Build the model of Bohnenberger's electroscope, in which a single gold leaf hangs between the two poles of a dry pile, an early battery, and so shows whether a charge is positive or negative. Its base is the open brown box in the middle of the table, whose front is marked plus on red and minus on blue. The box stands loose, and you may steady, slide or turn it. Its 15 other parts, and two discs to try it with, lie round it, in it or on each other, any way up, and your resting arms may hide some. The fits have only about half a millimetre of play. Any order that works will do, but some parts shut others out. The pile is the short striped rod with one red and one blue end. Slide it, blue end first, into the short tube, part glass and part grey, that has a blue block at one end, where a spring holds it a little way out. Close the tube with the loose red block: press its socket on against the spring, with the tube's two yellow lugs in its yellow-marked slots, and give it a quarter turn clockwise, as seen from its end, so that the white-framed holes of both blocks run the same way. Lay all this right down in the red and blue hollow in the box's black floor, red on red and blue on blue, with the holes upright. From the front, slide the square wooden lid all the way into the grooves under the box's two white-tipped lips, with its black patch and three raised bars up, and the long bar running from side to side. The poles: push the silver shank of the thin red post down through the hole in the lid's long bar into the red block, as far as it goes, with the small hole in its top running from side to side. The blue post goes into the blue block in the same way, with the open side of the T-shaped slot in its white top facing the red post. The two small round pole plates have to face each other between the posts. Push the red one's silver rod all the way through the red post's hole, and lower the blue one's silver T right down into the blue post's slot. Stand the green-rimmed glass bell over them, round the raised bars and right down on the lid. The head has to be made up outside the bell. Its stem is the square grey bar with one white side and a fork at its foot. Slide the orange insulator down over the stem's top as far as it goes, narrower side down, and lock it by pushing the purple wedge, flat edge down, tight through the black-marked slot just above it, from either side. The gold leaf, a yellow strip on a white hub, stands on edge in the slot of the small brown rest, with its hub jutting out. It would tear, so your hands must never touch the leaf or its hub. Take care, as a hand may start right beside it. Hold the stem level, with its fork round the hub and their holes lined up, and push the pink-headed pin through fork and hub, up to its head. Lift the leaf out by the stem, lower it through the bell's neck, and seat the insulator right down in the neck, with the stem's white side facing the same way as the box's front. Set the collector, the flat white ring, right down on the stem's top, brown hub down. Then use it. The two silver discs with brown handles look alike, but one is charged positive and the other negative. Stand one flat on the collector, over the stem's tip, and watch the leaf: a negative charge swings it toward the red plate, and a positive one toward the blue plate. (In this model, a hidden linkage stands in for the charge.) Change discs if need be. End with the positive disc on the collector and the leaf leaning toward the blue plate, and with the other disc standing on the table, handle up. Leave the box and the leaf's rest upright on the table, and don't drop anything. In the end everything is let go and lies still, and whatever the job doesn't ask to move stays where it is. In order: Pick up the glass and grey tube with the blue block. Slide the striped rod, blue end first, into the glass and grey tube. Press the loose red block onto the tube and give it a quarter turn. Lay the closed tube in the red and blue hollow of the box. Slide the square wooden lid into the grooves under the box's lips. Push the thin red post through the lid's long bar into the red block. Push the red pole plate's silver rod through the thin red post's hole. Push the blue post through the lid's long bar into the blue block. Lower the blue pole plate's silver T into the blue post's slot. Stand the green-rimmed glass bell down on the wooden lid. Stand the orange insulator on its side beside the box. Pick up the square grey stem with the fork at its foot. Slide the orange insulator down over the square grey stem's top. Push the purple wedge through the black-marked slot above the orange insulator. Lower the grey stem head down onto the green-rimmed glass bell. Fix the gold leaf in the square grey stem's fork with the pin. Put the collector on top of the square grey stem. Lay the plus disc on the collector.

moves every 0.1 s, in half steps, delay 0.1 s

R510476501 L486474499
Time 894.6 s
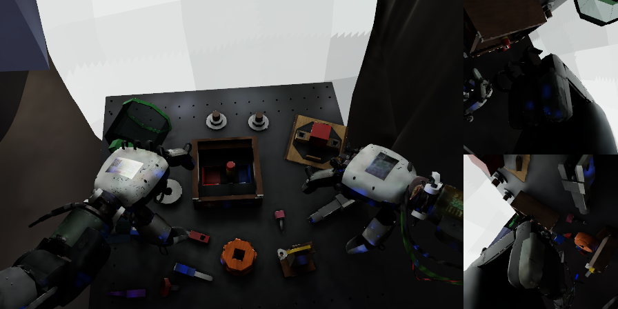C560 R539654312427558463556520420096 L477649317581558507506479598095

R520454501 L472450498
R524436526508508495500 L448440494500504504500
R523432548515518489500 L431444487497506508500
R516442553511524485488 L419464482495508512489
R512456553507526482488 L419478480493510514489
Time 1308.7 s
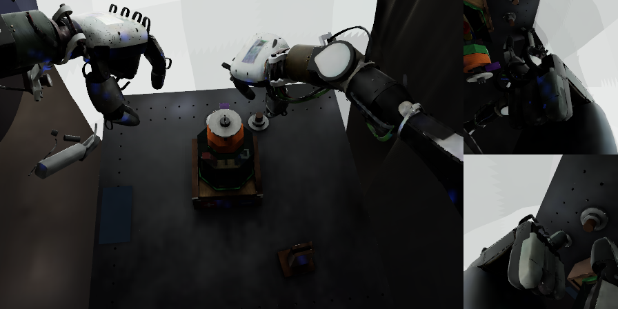C560 R511653369469591472569501427035 L463618344561574470538506592057

R500506502
hold
hold
hold
hold
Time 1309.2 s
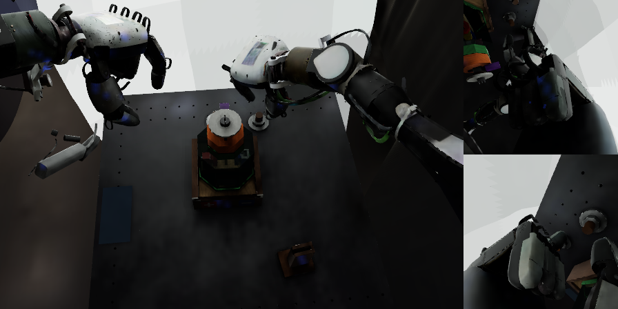C560 R511654369469591472568501427035 L463618344561574470538506592057

R500518498
R500530496500500498500
R502536494
R500526496
R498518500
R500516502
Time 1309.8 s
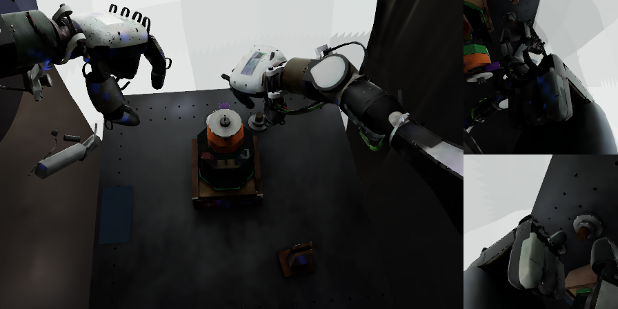C560 R511660368470591472569500427035 L463618344561574470538506592057

R500518500
R500520498
R500518498
R502512500
R500508498500500500487
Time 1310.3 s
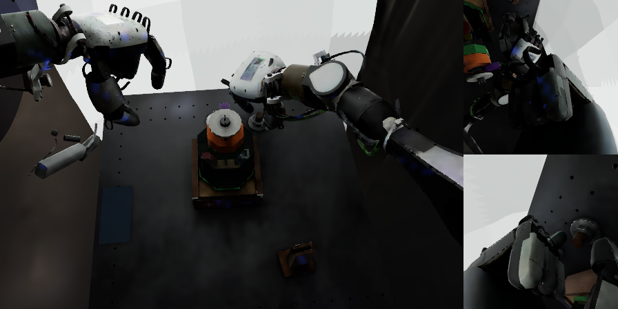C560 R510663368470591472569500427035 L463618344561574470538506592057

R500508496500500500487
R500506496500500498486
R500504496500500498491
R500500500500500500495
hold
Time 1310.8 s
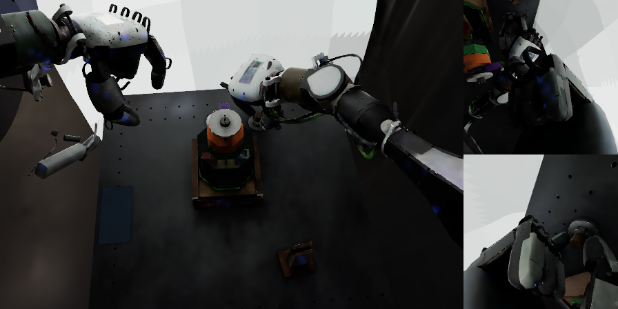C560 R510665368471591472569500427018 L463618344561574470538506592057

hold
hold
hold
R502500500500500500494
R502500500500500500494
hold
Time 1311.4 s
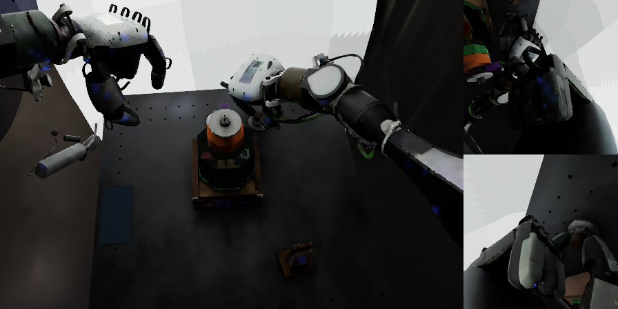C560 R510664368470591472569500427015 L463618344561574470538506592057

hold
hold
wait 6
R500502500500500500488
R500502500500500500488
R498500500500500500489
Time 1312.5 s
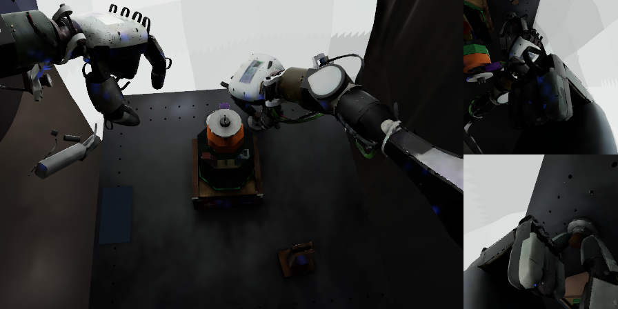C560 R510664368470591472569500427014 L463618344561574470538506592057

R498500500500500500490
R500500500500500500490
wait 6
R498474500
R496448502500498500490
R491416515504490500490
R482398527504484502490
R476390526502480502490
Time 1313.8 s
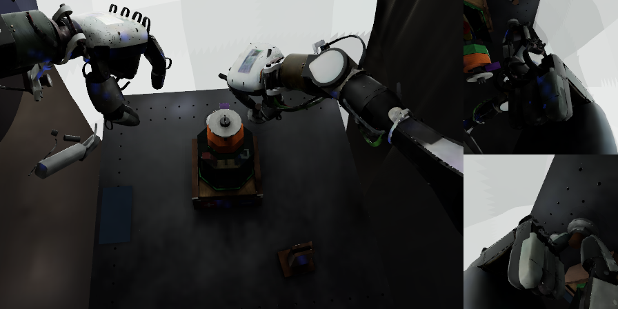C560 R509655368472591470572499431013 L463618344561574470538506592057

R474388524502478500490
R464388501502472502490
R455390481500470504490
R457396461500466502490
R462400449502464500490
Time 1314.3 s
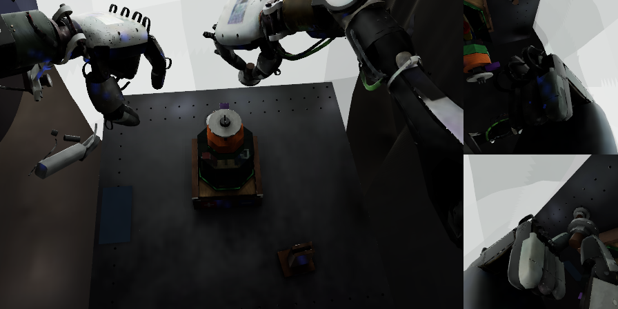C560 R504629369479592466585500448013 L463618344561574470538506592057

R465410433502462502490
R472418424502464502490
R482444422502470500490
R488466425502476500490
R493480437502482500490
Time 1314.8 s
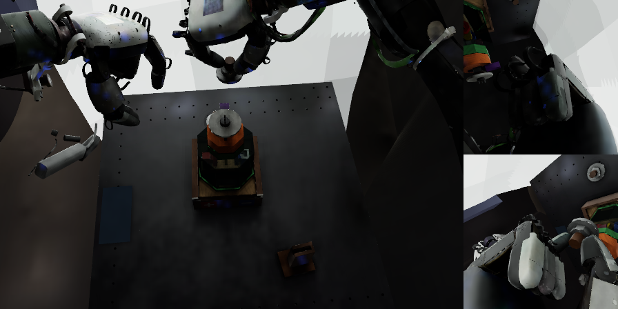C560 R495611351489592462597501475013 L463618344561574470538506592057

R498488446502486500490
R498490452502488500490
R497490458502490502490
R497492466502492502490
R498494474
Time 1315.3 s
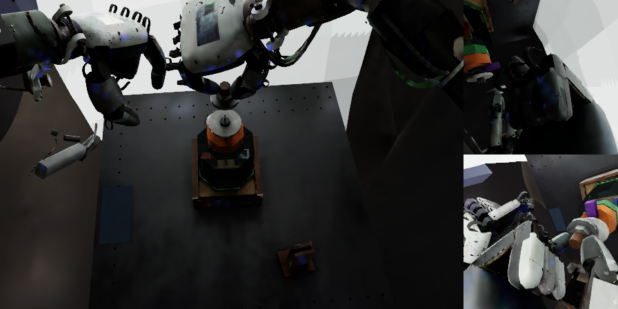C560 R494610339494592461599501486013 L463618344561574470538506592057

R499502484
R499508490502498500490
R500510494
R500512494
R498512494500498502490
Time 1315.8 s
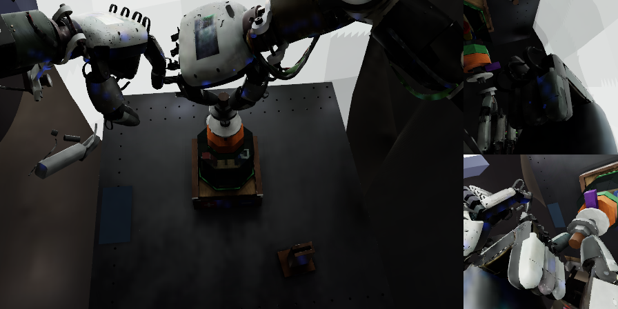C560 R494611336494592461599501487013 L463618344561574470538506592057

R498514494
R498508496
R500502498
hold
hold
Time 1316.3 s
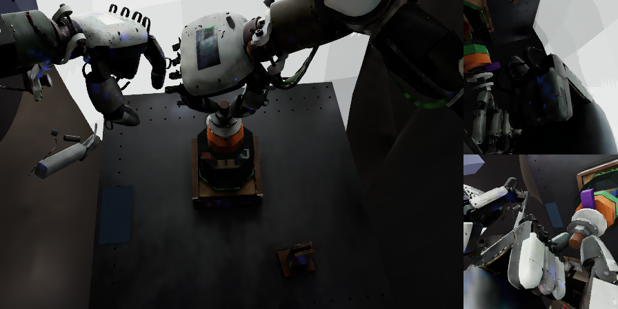C560 R494614335494592461599501488013 L464618344561574470538506592057

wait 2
R498504500
R498510500502500498490
R500512500
R502514500
R502512502
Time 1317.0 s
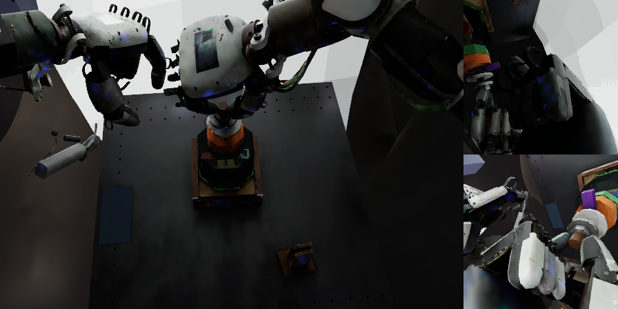C560 R494615335494592462599501488013 L464618344561574470538506592057

R502512502
R500510500
R500510500
R500510500
R500512500
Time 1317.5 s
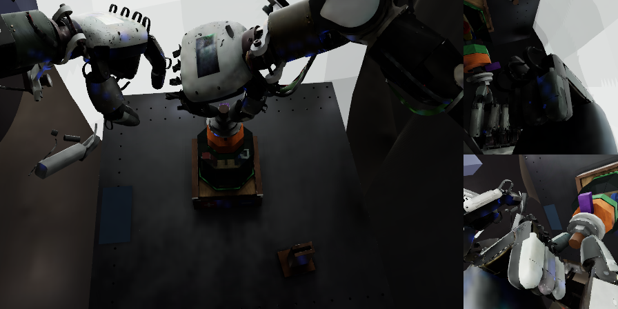C560 R494617335494592462599501487013 L464618344561574470538506592057

R500510500
R502510500
R500504500
hold
hold
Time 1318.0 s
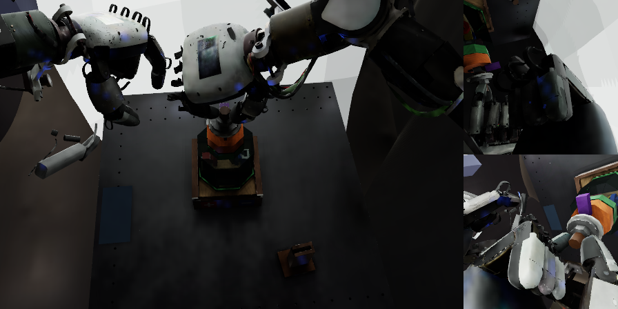C560 R494618335494592462599501487013 L464618344561574470538506592057

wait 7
R500500500
hold
hold
hold
R500500500500500500514
R500498500500500500513
R500498500500500500521
R500496498500500502517
R500476500500500502516
R500458500498500502511
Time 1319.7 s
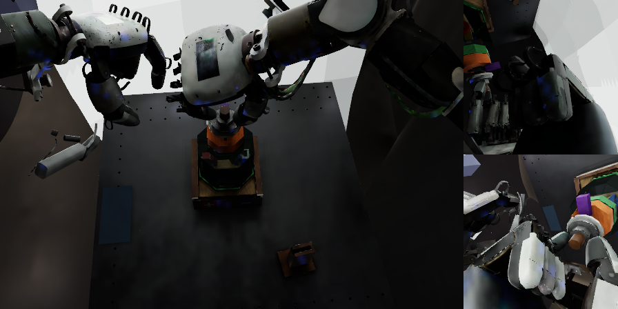C560 R494618335495593462599500487024 L464618344561574470538506592057

R506442498500500502510
R512438499500500502508
R539452493500500502507
R563466489500500502506
R555482492500502502506
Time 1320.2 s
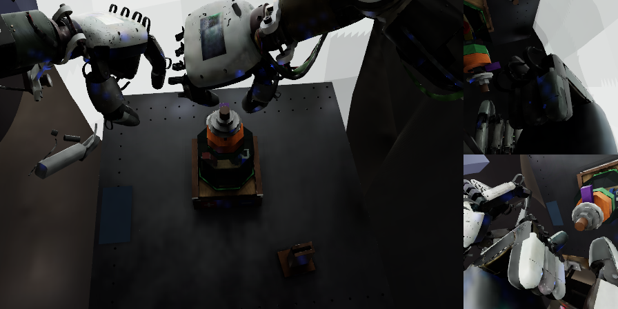C560 R498608334495593463599500488030 L464618344561574470538506592057

R557488494500502502505
R557488490500502502505
R553486486498500504505
R536490495498502504505
R532492496498502502505
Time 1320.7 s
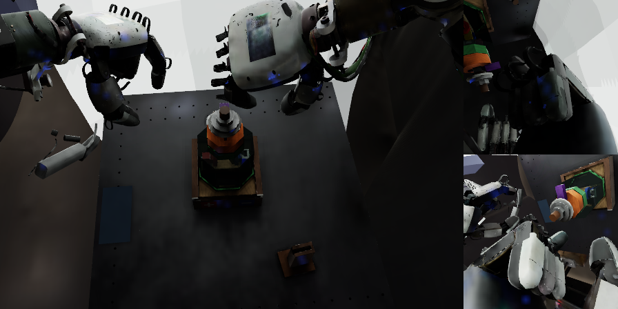C560 R510606332495593462599500487031 L464618344561574470538506592057

R529490494500500502505
R527488492
R525490494
R522492496
R518492495
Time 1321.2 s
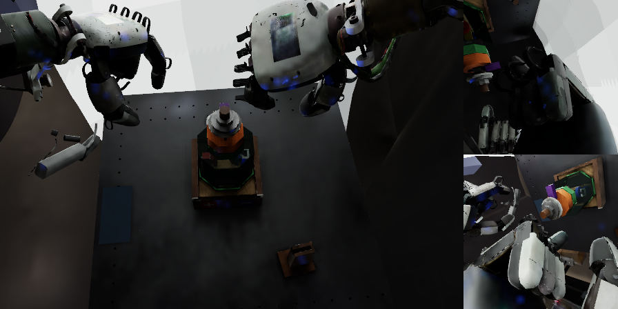C560 R516605331495592462599500487032 L464618344561574470538506592057

R516492495
R516492495
R516494497
R510494499
R504494498
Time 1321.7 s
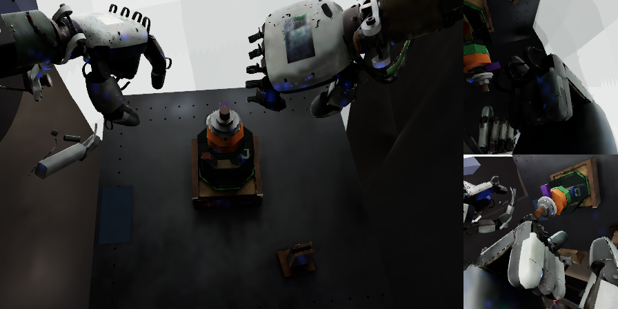C560 R519605330495592462599500487032 L464618344561574470538506592057

R502494498
R500494498
R502494498
R502494498
R502494498
R500494498
R500492498
R500494500
R500496500
hold
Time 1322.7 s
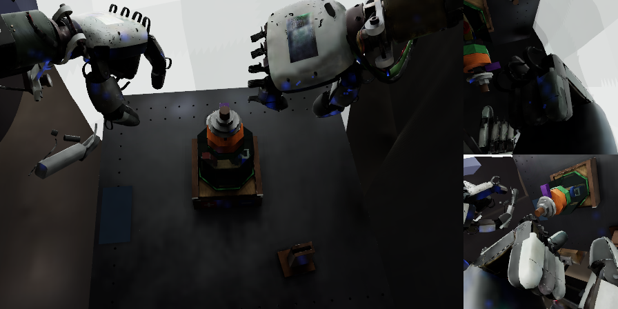C560 R519605330495593463599501487032 L464618344561574470538506592057

hold
hold
hold
hold
hold
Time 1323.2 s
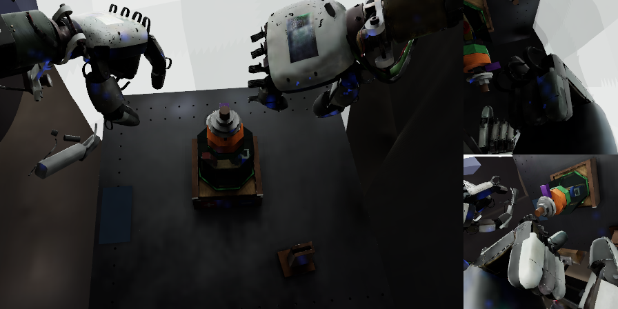C560 R519604330495593462599501488032 L464618344561574470538506592057

hold
hold
hold
hold
hold
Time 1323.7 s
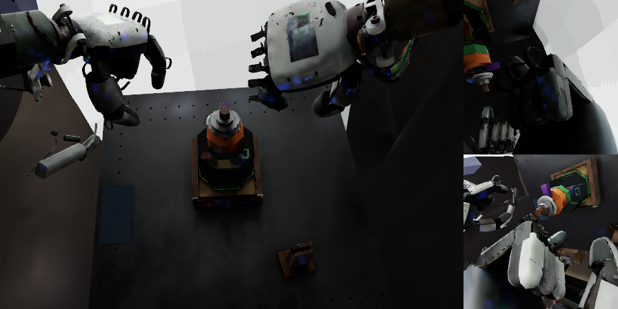C560 R519604330494592462599501488032 L464618344561574470538506592057

done
